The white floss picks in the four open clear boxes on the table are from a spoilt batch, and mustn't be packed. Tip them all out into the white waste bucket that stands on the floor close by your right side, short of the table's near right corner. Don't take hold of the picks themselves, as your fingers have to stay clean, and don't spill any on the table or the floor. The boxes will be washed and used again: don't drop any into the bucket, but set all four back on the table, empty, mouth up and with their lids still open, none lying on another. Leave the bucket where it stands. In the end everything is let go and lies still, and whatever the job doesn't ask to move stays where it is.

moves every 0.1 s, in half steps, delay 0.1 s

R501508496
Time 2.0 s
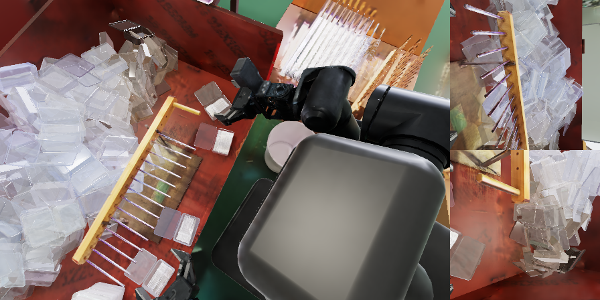C574 R497659333427559534543501590107e602652284 L456659225428527564566500575107e558615137

R500516494501498502500
R505538484501494504500e575468502
R508556474500490506500e598454503
R523580461502488506500
R527590449503488508500
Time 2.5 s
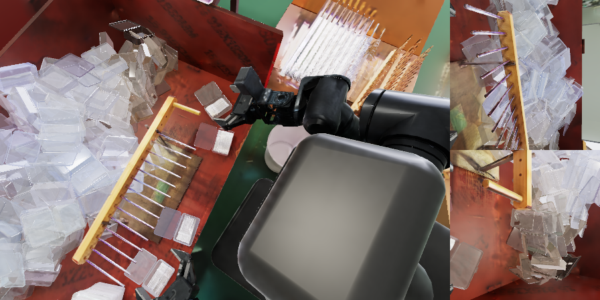C574 R496666330420550533539501592107e614645283 L456659225428527564566500575107e558615137

R539598430503486508500
R545592426503486509500e572436482
R547582427503486508500e552448486
R543568435502488506500
R533548453501492504500
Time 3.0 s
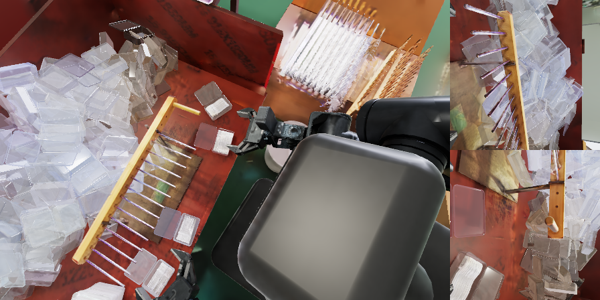C574 R505684314411539525527500596107e630632278 L456659225428527564566500575107e558615137

R524534466501496502500
R511516483
R506510492
hold
hold
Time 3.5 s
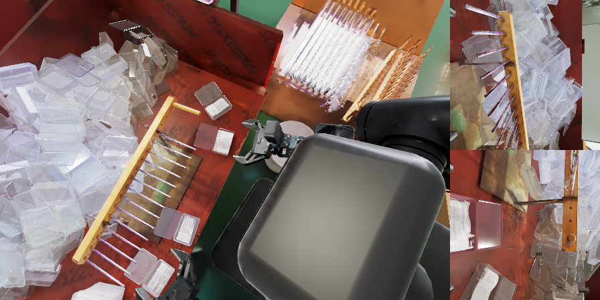C574 R507687311411538524526500597107e631631277 L456659225428527564566500575107e558615137

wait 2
R492508501
R480514505
R465522508
R455528511
R459524510
R465518510e472528524
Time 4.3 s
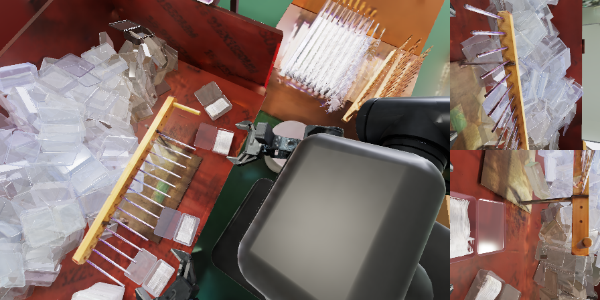C574 R499694312411538525527500596107e625637278 L456659225428527564566500575107e558615137

R475514506e481518524
R479510507
R489504504501498502465
R494500502501498502465
R498500501500498500474
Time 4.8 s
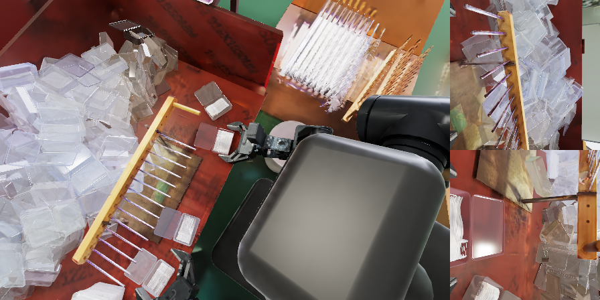C574 R497696313411538524526500597086e622640281 L456659225428527564566500575107e558615137

R498500501500500500487
R498498501500500500487
R498498501500500500487
R501492502
R503486501
R506474500
R508470499
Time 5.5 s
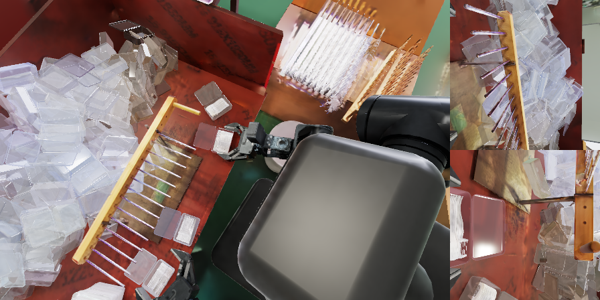C574 R497693313410538523525500597086e623639281 L456659225428527564566500575107e558615137

R506480500
R504492501
R503498503
hold
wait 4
R512494504500494500490
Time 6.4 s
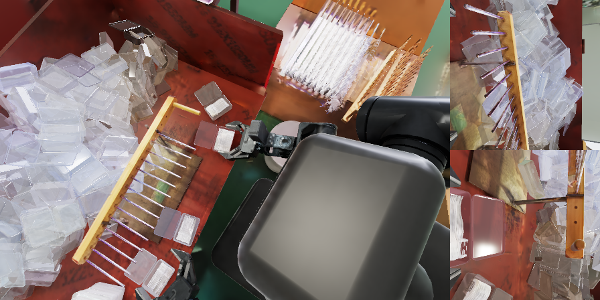C574 R497691313410538524525500597086e626636283 L456659225428527564566500575107e558615137

R524488509499488498490
R551484521501476496490
R574480526502464493490
R599490536509456489490
R615498539512450485490
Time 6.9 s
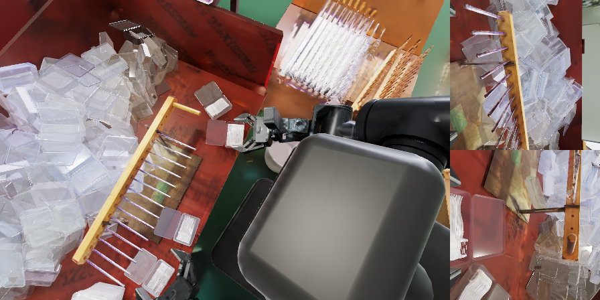C574 R514686318409541496495498600086e635623295 L456659225428527564566500575107e558615137

R626512542514450480490
R627514539518450479490
R627520537520454478490
R625524540524456477490
R622534543525458475490
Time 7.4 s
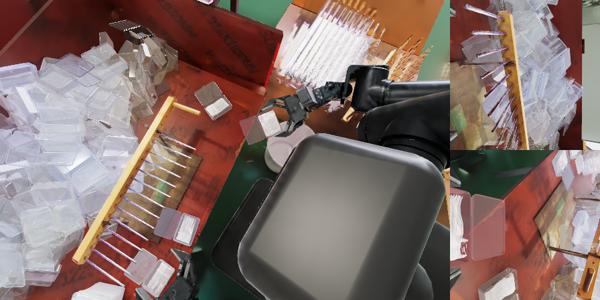C574 R544689327426559468451486586086e640606309 L456659225428527564566500575107e558615137

R615542547529460473490
R606552551532466470490
R601558554534470469490
R593562555538472468490
R585564558540474468490
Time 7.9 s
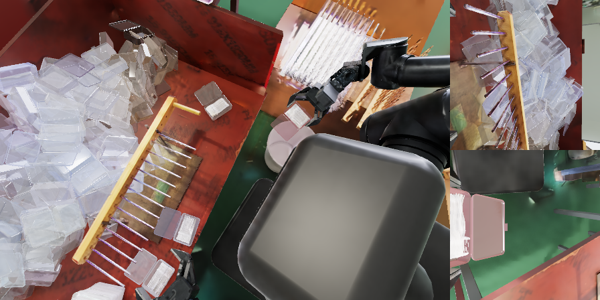C574 R570704340456586473423480561086e640600315 L456659225428527564566500575107e558615137

R575562559542478467490
R571562560545480466490
R562558551548480467490
R556554547550482466490
R546548543552482467490
